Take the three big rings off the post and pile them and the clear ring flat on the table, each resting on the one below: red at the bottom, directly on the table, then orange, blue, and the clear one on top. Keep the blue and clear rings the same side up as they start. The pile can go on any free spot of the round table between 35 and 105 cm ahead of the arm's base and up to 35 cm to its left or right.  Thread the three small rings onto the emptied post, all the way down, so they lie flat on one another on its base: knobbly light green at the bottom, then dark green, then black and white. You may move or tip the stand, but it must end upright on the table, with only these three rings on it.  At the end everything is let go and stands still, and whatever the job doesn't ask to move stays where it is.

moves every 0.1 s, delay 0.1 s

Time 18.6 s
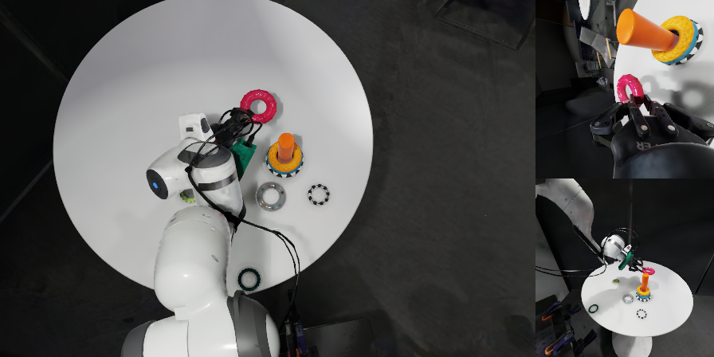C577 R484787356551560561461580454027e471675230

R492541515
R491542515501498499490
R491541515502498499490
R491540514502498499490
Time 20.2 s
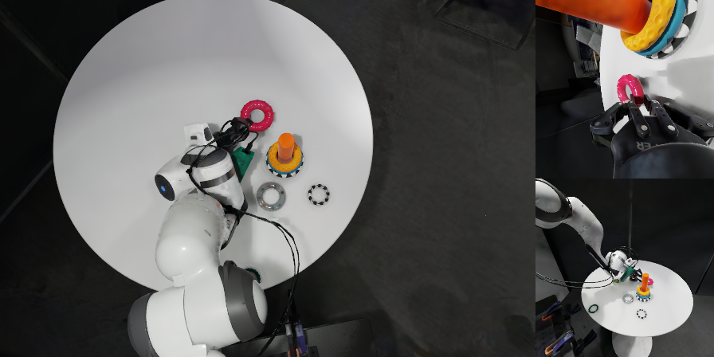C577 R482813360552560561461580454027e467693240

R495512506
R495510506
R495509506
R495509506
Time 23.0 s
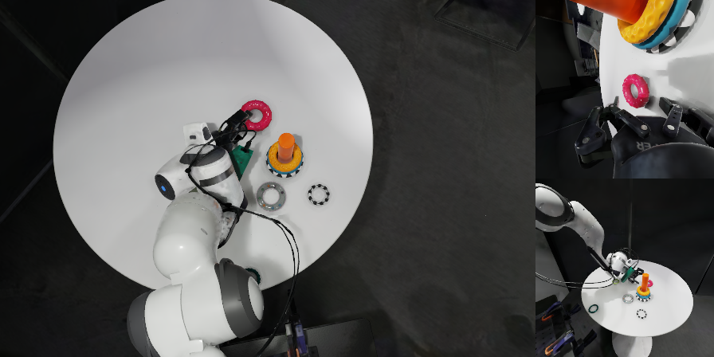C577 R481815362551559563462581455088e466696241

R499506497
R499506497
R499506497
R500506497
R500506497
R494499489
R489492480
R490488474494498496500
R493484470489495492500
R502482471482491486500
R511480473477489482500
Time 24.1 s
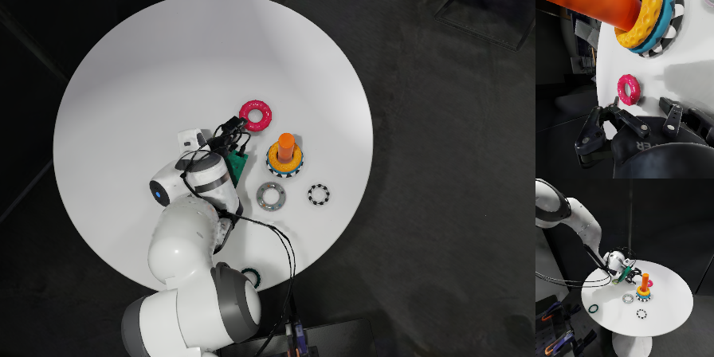C577 R478815355550562560468578446088e465692239

R517478475474488479500
R520476477473487478500
R521475478473487478500
R521475477472487478500
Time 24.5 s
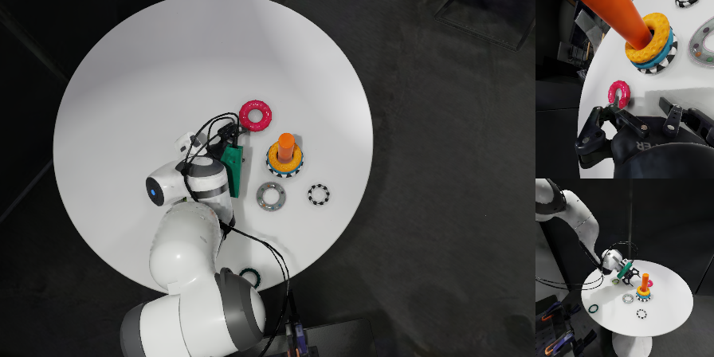C577 R481814346555567549491564423088e467686237

R520476477472487478500
R519476477472487478500
R519476477472487479500
R520476478472487479500
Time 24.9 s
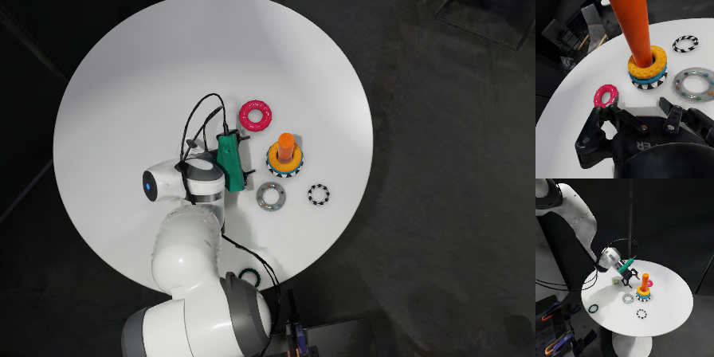C577 R487811337564567536519532407088e469682235

R519477480475488480500
R518477482477489482500
R513480490485493488500
R508482496492497493500
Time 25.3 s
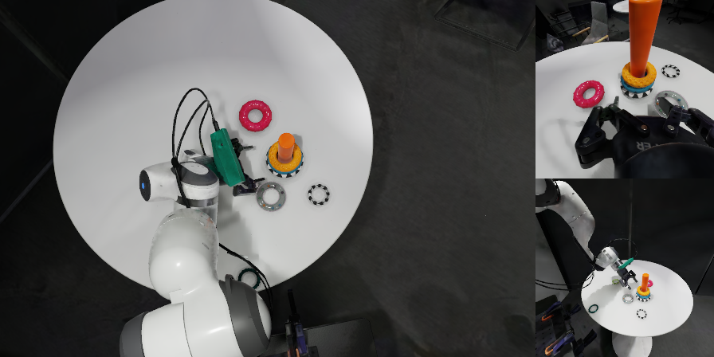C577 R491809330572563529535503406088e469681234

R505482502498500496500
R504483504
R504483505502502499500
R504483505502502499500
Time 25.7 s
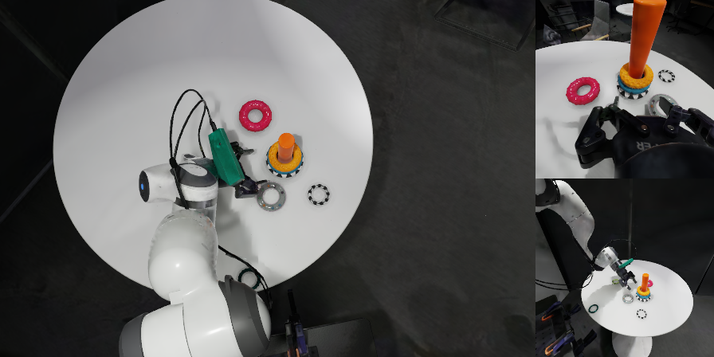C577 R492809329573563528537498407088e469680234

R503485505
R502489504
R501495502
hold
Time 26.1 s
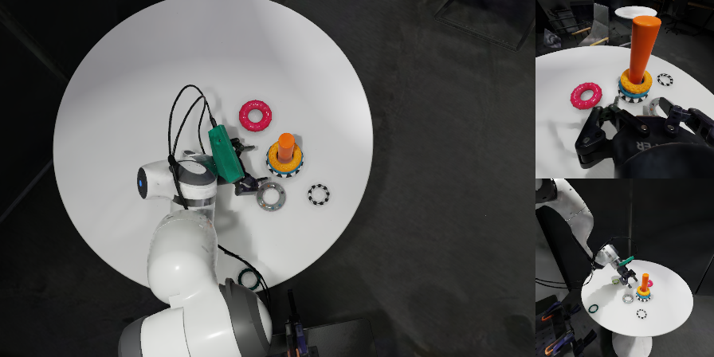C577 R492804330574562528536500407088e469679233

R501503500
R501503500
R501503500
R500503501
R500503501
R500503501
R499502501
R499502501
R499502502
R499501502
R499501502
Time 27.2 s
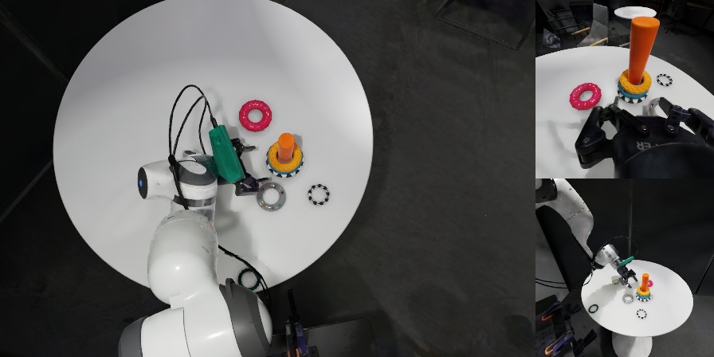C577 R493804330574562527535499406088e469679233

R499500502
R499500502
R509506506
R517511509
R520513510
R521513512
R519510513
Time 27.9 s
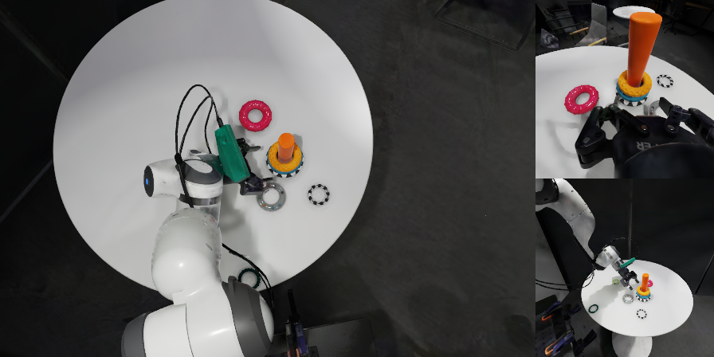C577 R497807331574562526534499406088e470680234

R517507513
R514505512
R512504511
R508503510
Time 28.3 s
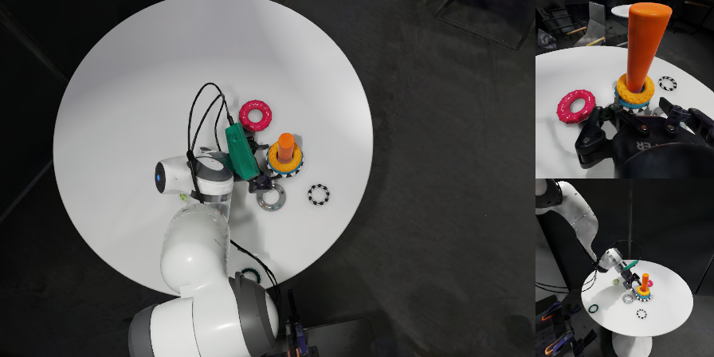C577 R502809332574562525533499406088e471682236

R507502509
R508501509
R509500510
R510500510
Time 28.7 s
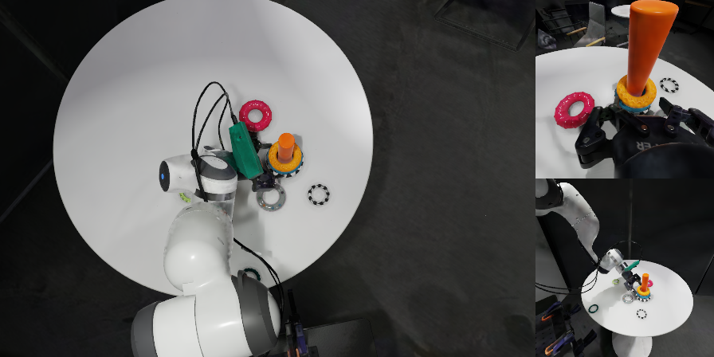C577 R504810333574562525533500406088e472683237

R507500509
R505500507
R503500506
R502500506
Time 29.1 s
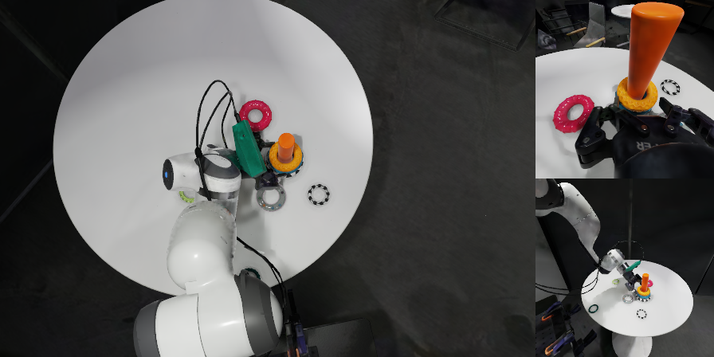C577 R505810334574562525533500406088e473683237

R502500506
R502500506
R502500504
R501501503
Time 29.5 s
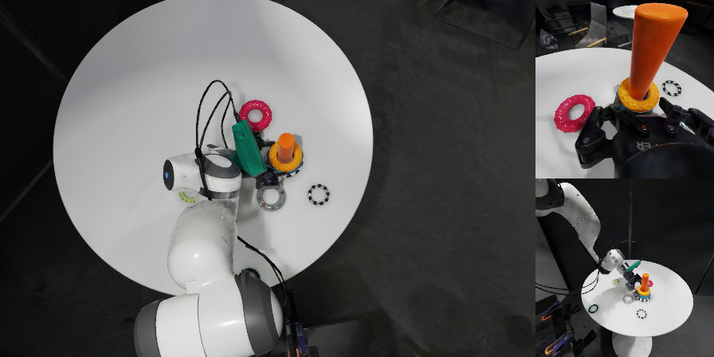C577 R506810335574562527535500406088e473683237

R501500501
R500500501
hold
hold
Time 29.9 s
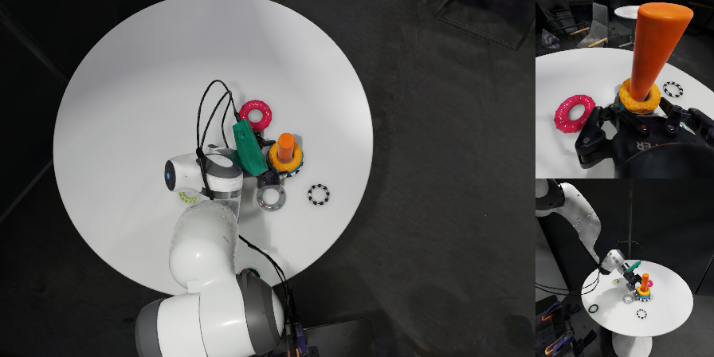C577 R506810336574562528535500407088e473684237

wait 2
R499500499500501500460
R500500499500501500460
R500500499500501500460
R500501499500501500460
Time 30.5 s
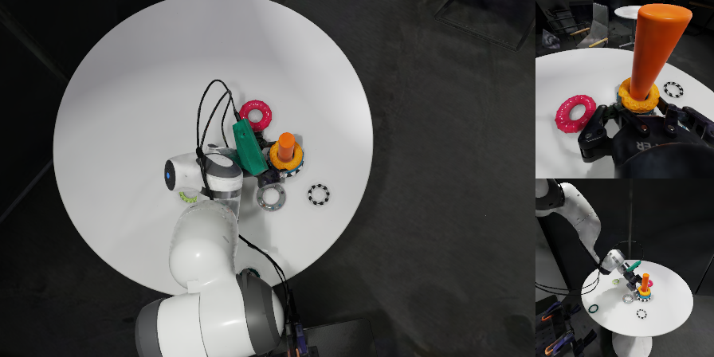C577 R506810336574562528536500407077e473684237

R500501499500501500460
R500501499500501500460
R500500499
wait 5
R499487495500503502490
R499473492500506503490
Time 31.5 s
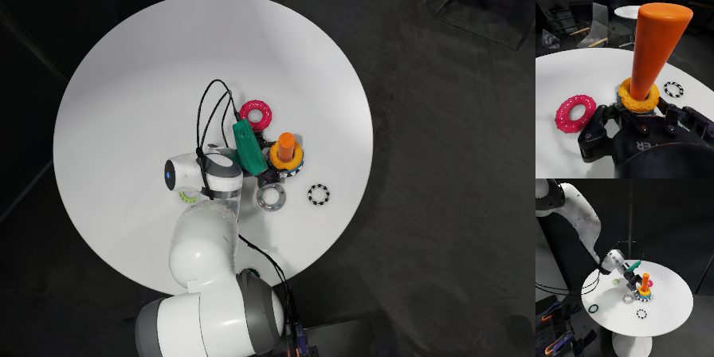C577 R506810336574562527535500406077e473683237

R499450492500505503490
R498430493499503502490
R498416492
R499412488
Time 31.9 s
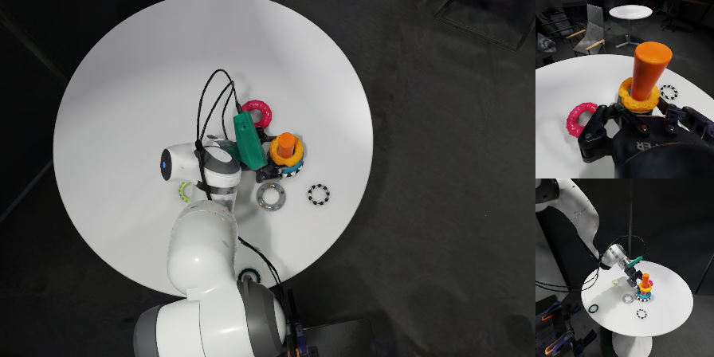C577 R505796338574563524530502405077e474677233

R500413485
R501415483
R493435494498496501490
R486454507498494501490
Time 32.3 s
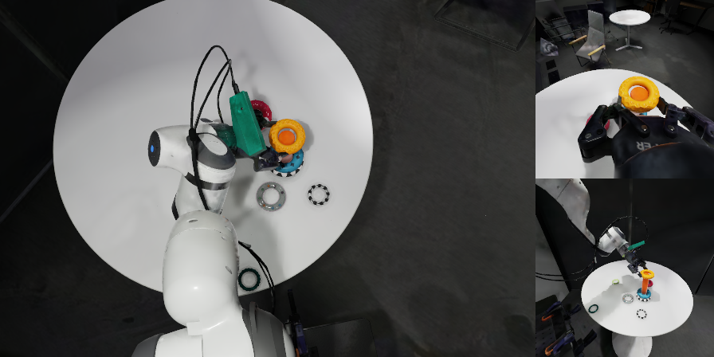C577 R505774338574563524530502405077e476667225

R482473514498493500490
R479492523498493500490
R478503530498492499490
R476511538498491499490
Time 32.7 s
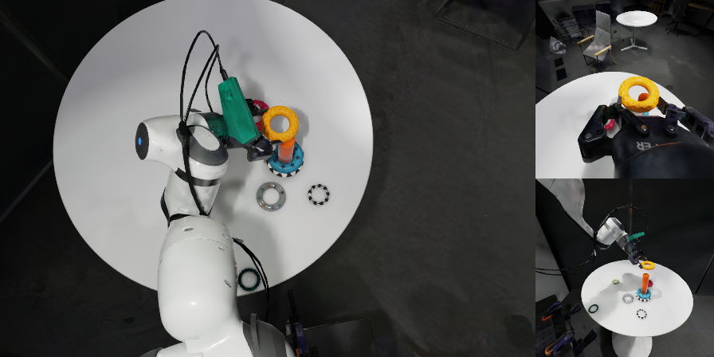C577 R500765343572564529536502407077e477665223

R482512532499493499490
R482518534500492499490
R481523535500491499490
R479526539500489499490
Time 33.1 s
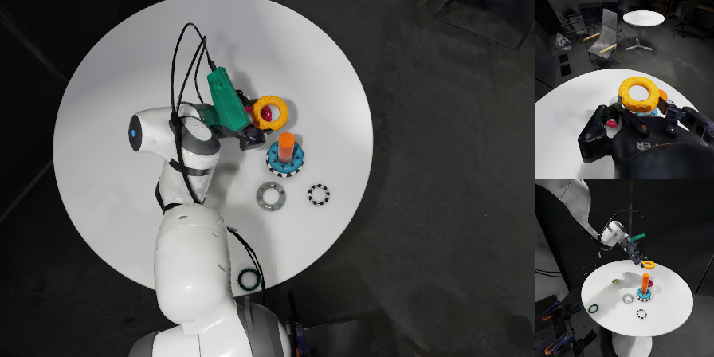C577 R495769351570564532541501409077e475670228

R483519532500491498490
R485524530501490498490
R486528528502489498490
R486535528502488498490
